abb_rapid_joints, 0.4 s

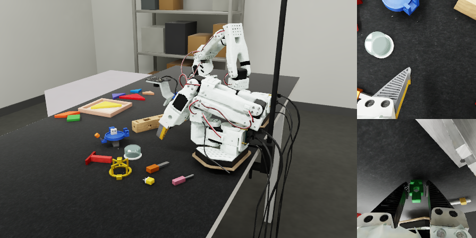R joints 29 19 19 74 -89, 119 -197 19, -32 20 -93, -53 -85 0, 17. L joints -9 -105 92 72 -90, 123 110 38, 51 3 -86, 1 -100 -3, 110. Camera -224 738 340, 42 -84 -35, -89 -45 0
T_ROB_R: MoveAbsJ [29.4,18.7,19.4,74.5,-89.0], vmax, fine, tool0;
T_ROB_R: g_MoveTo 17.0;
T_ROB_L: MoveAbsJ [-8.6,-104.6,92.4,71.9,-89.7], vmax, fine, tool0;
T_ROB_L: g_MoveTo 110.4;

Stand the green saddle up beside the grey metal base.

T_ROB_R: MoveAbsJ [27.9,18.7,20.3,74.6,-89.7], vmax, fine, tool0;
T_ROB_R: g_MoveTo 32.0;
T_ROB_L: MoveAbsJ [-8.6,-105.7,92.9,73.2,-89.8], vmax, fine, tool0;
